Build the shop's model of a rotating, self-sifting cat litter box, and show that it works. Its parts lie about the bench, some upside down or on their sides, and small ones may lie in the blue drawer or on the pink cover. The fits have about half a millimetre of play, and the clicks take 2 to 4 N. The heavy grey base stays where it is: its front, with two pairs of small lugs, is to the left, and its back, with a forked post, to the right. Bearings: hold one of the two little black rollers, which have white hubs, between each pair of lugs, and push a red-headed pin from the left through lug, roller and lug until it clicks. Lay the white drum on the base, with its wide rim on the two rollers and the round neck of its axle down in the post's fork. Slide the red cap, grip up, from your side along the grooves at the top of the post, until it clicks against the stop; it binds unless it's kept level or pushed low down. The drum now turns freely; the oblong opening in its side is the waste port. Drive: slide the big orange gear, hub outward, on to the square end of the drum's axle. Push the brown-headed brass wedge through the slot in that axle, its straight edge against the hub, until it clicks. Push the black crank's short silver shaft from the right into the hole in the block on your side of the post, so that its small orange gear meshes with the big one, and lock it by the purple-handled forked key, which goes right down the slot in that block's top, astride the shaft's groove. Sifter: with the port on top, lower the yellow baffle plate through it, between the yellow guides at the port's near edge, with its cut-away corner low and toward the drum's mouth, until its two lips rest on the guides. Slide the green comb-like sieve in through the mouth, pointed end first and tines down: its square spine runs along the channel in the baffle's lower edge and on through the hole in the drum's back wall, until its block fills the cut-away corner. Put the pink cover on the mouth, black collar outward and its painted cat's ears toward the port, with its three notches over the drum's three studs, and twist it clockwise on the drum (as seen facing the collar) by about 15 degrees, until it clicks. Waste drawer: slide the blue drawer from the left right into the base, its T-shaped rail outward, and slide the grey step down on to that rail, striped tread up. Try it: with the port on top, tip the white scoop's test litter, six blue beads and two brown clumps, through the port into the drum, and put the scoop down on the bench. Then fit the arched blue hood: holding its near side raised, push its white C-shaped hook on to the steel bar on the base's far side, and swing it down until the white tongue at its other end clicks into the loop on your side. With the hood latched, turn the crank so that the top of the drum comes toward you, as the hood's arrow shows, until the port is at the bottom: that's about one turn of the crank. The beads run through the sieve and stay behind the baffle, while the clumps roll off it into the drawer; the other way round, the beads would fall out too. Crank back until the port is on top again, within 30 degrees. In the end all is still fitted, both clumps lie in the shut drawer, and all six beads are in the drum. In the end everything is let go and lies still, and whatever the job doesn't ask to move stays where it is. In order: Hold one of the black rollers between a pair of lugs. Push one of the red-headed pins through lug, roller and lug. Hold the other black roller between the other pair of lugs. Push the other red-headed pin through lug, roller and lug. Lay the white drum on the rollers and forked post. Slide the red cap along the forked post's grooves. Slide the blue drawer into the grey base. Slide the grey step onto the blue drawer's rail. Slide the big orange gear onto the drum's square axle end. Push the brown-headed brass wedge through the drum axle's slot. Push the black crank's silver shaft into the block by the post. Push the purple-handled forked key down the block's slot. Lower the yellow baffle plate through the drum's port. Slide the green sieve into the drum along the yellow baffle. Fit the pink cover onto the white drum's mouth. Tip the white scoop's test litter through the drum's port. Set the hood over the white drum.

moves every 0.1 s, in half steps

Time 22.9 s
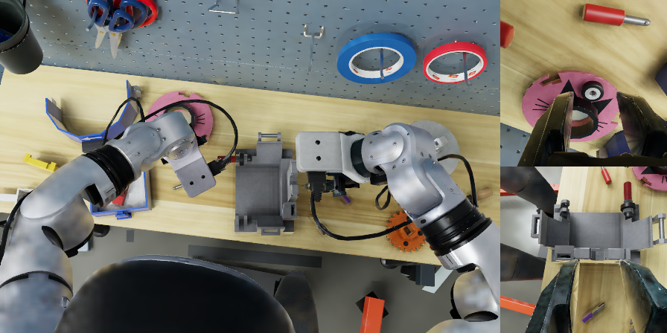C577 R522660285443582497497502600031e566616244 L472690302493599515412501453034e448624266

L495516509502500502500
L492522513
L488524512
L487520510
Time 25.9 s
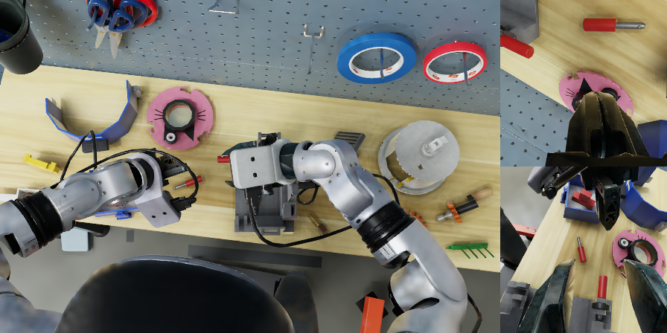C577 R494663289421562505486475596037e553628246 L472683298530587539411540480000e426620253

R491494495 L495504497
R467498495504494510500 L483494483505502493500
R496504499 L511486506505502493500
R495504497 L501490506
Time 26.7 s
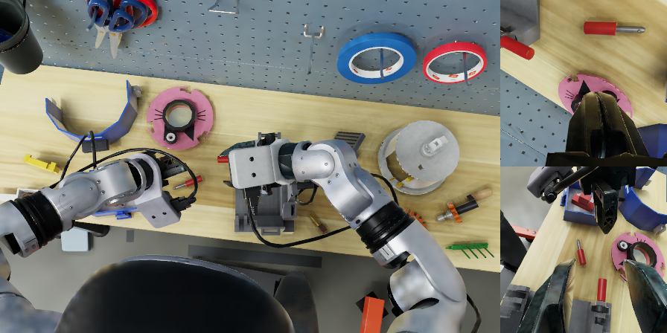C577 R491663288420559504485473595037e553628246 L471683296532586539412542480000e426620252

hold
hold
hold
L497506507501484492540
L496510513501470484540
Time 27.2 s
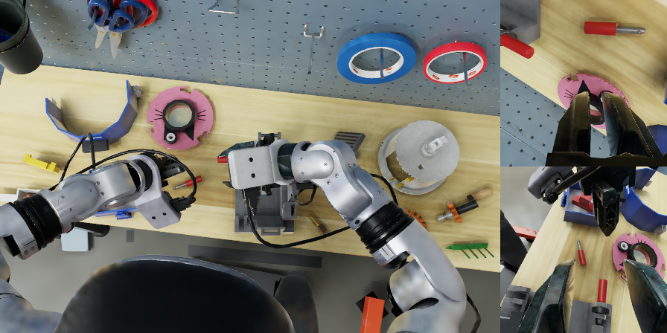C577 R491663288420559504485473595037e553628246 L470684296532585541413544476021e426621251

L494516523499448472535
L493520530498432462515
L491516532492422461500
L487510532486420464500
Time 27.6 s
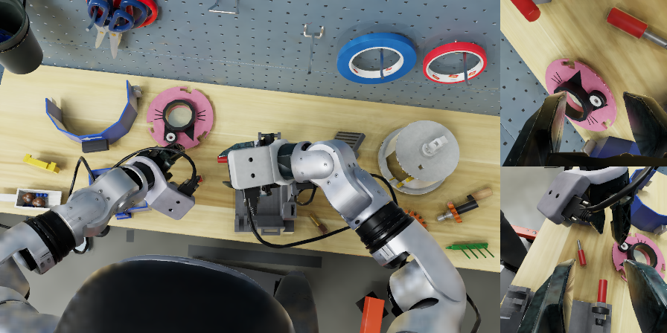C577 R491663288420559504485473595037e553628246 L470687300531580551440558445045e429627247

L486502529478420467500
L488502524473420468500
L491500520469422469500
L493502517468422467500
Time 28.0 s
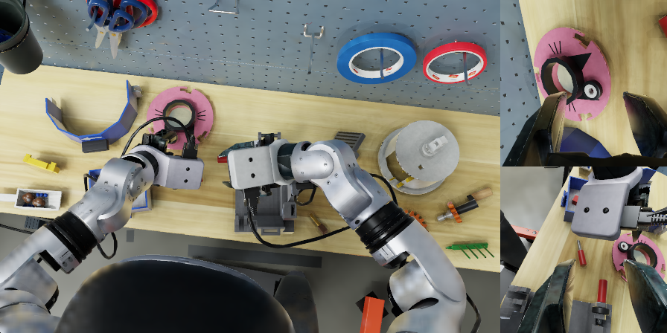C577 R491663288420559504485473595037e553628246 L469687305522583552485555418045e435632246

L493500519468424467500
L493500519468424467500
L495500517468424467500
L496502515466424467500
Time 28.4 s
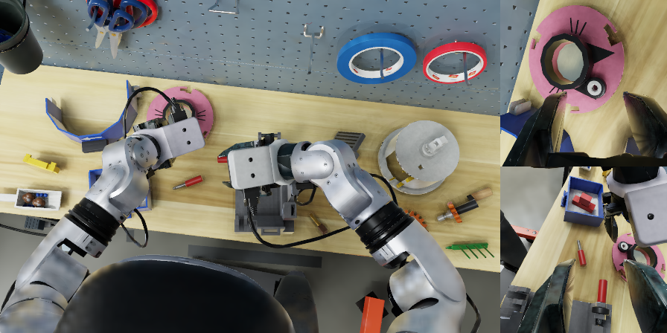C577 R491663288420559504485473595037e553628246 L467686309516588545535538414045e443635249

L496502513466424467500
L498504512466424467500
L500504510469434471500
L501504508473442474500
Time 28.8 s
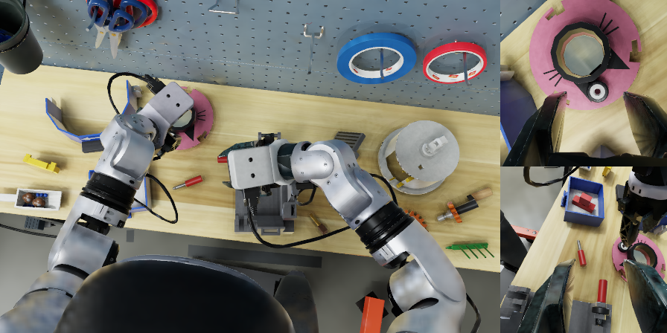C577 R491663288420559504485473595037e553628246 L466686312514592536574514435045e451634255

L503504504481460481500
L506502501486474486500
L508500501493488493500
L514498502
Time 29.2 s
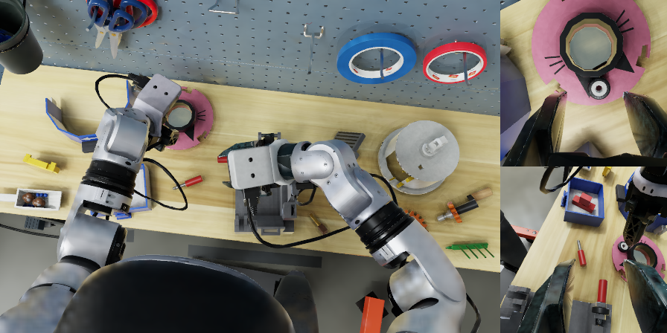C577 R491663288420559504485473595037e553628246 L465687312514594531586504448045e454632258

L517496503
L517494503
L517494503
L517492505502506498500
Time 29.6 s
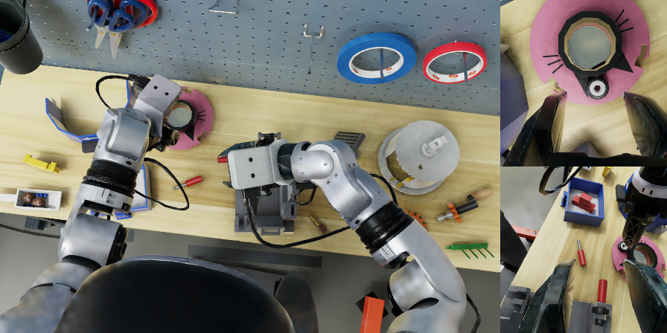C577 R491663288420559504485473595037e553628246 L465687312515594530586503449045e454632258

L515494504
L511496502
L504498501
hold
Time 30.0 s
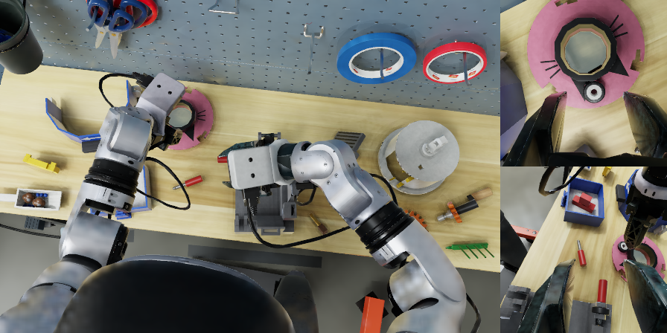C577 R491663288420559504485473595037e553628246 L466687313515594531585504447045e454632259

hold
hold
L500510500
L500520498502500498500
L497530496
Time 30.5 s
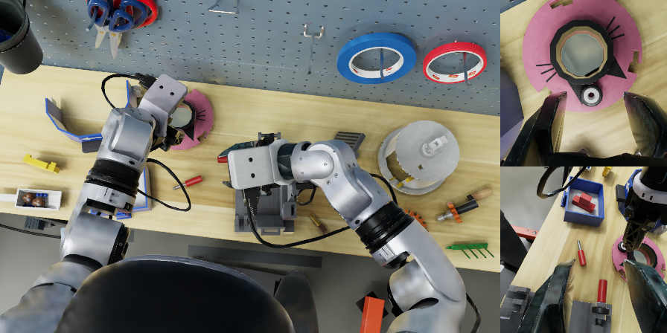C577 R491663288420559504485473595037e553628246 L467688313517593532584503446045e455632259

L495532497
L493528493
L495522495
L495518497
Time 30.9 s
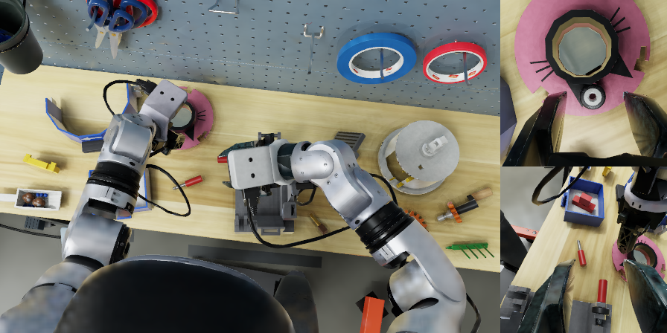C577 R491663288420559504485473595037e553628246 L467692312517593531584503446045e455632258

L495520497
L495520497
L497518496
L497516496
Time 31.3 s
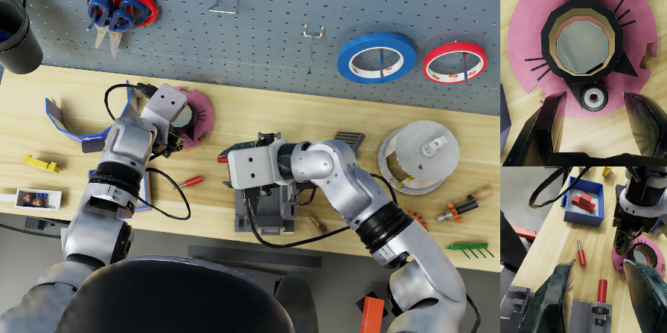C577 R491663288420559504485473595037e553628246 L466695312517593531584503446045e455632259

L498512498
L498506498
L497504496498498500460
L497502496498498500460
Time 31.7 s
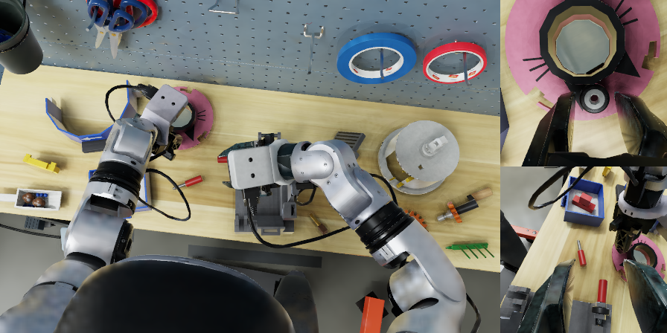C577 R491663288420559504485473595037e553628246 L466696312517593531584503446027e456632259

L498502498498498500469
L498502498500498500477
L498502498500498500477
L500502498500500498477
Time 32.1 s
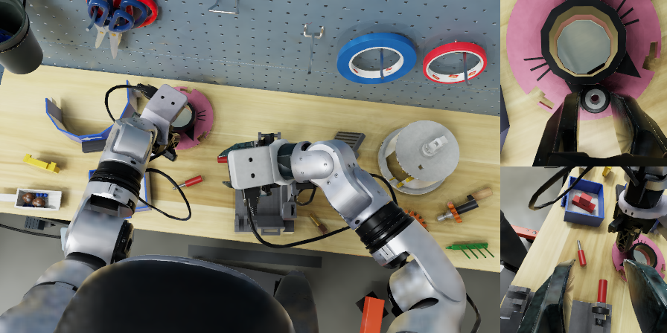C577 R491663288420559504485473595037e553628246 L466696312517593532585503447023e456632259

L499502496
L499504496
L496502499
hold
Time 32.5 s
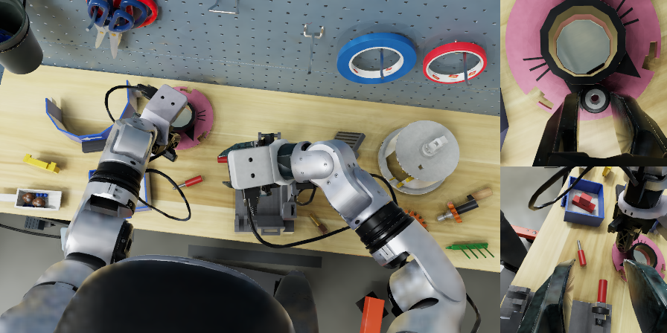C577 R491663288420559504485473595037e553628246 L466696312517593532585502447023e456632259

hold
hold
hold
R492504499505506507500 L497496496
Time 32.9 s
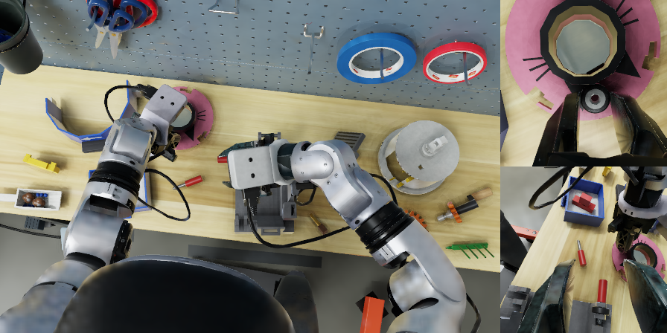C577 R491663288419559505486473595037e553629245 L466696312517593532585502447023e455632259

R484508499511514516500 L499490494
R473510494521522529500 L499478494
R465508496528530536500 L500470498
R465506498528528536500 L503462493505502495490
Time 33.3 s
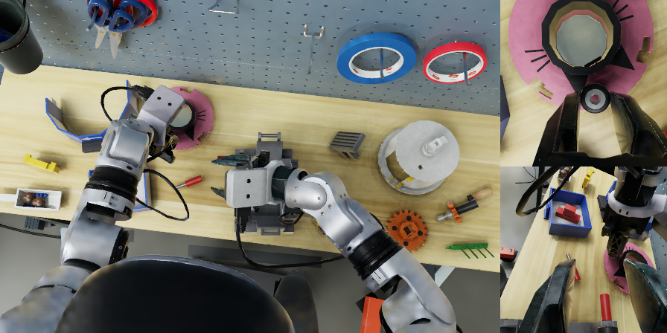C577 R486666287413543523505463593037e551634238 L466693310518593531585501448023e454634256

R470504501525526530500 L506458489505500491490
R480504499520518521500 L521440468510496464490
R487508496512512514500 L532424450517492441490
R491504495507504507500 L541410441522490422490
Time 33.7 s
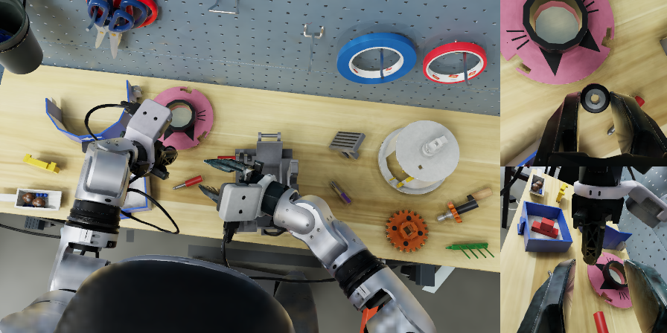C577 R483666288412529537521454586037e548638233 L469686301537586535585483451023e449638245

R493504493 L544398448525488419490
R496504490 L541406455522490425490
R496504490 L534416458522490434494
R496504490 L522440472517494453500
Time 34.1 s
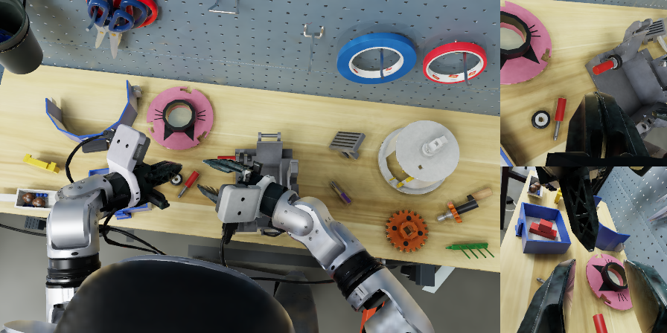C577 R482667287412528538522453586037e547638233 L475672292566559546575453454000e449641230

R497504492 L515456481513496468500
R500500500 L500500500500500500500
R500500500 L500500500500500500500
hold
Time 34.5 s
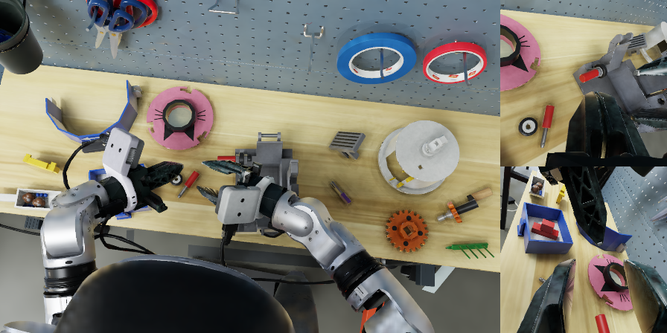C577 R482667287412528537521453586037e547638233 L476669292569554548572449453000e450641228

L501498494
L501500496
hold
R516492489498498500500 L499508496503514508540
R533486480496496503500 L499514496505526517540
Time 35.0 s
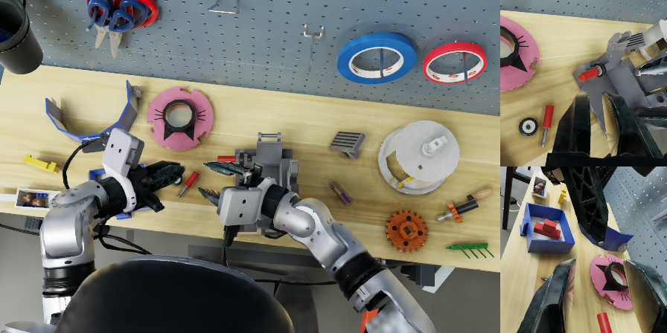C577 R484667286411529536520454587037e549638232 L476669292570554546571451449021e448641229

R548480486 L497528494509546533534
R556478497500500502500 L499534496513560540515
R548482506504504501500 L497542494514568546500
R534488511504504501500 L499544494512568547500
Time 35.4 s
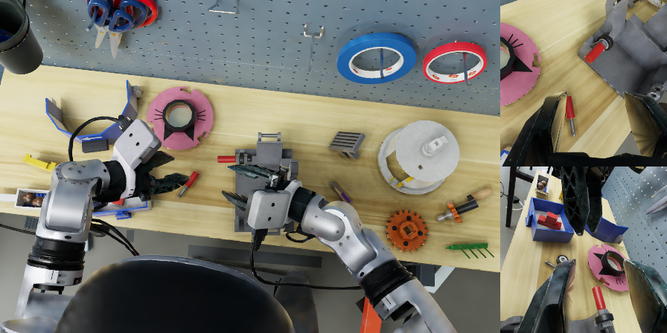C577 R492664285411529536520455587037e554636230 L475674292568568526557472423045e440638237

R515492508 L497544492512568547500
R511500506 L493544493512568547500
R507500505 L491544493512568549500
R507500503 L489544496514568548500
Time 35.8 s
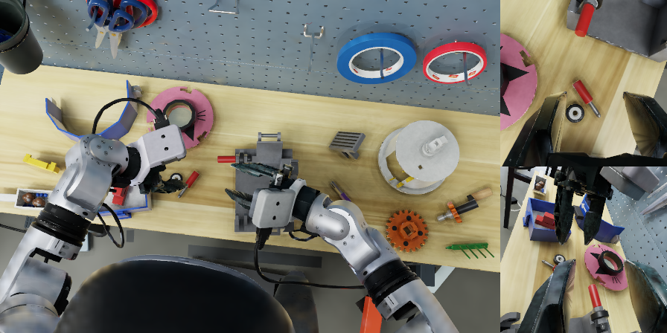C577 R493664285411528536521454586037e555635230 L475681291554584506525491404045e437634246

R505498503 L487544496514568548500
R505498503 L484544499514568550500
L482538499513562544500
L482532501513554540500
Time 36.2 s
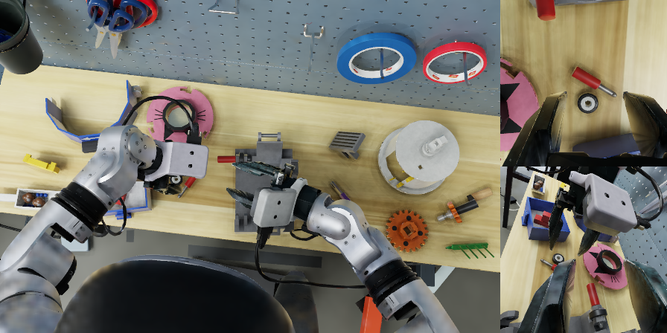C577 R494664286411528537521454586037e555635230 L474688290530595496486501401045e439631253

L486522502509538529500
L489514506507526521500
L495508505504514512500
L497502507503506506500
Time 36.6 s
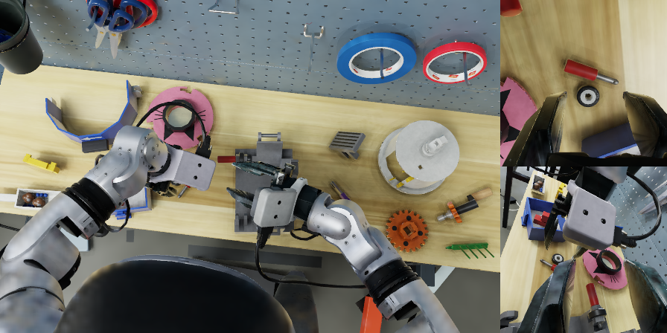C577 R494663286411528537521454586037e555635230 L472691289518598495471501404045e440630255

L499498506
L499496508
L499496508
L499496508
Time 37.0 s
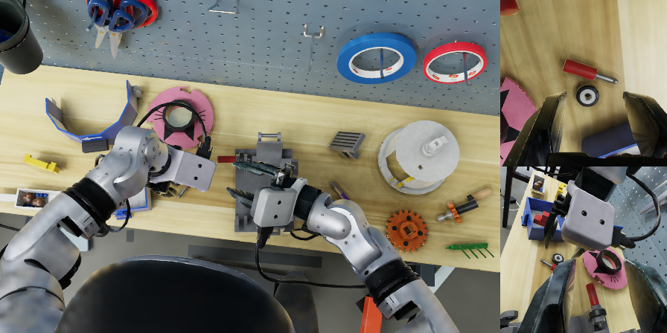C577 R494664286411528537521454586037e555635230 L472691289518598495470501404045e441630256

L501496508
L501496506
L501496504
hold
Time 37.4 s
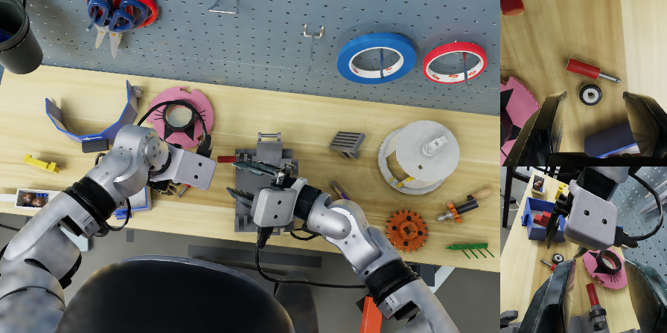C577 R494664286411528537521454586037e555635230 L472691290518598496470502404045e441630256

hold
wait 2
L494510503
L491520506
L489528506
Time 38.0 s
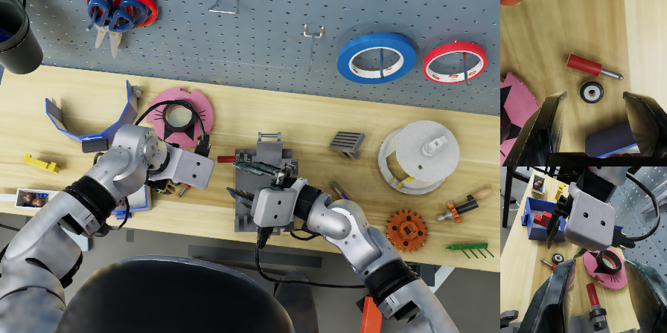C577 R494664286411528537521454586037e555635230 L471693291517598496471502404045e441630256

L494528503
L496524499
L496522499
L496520499
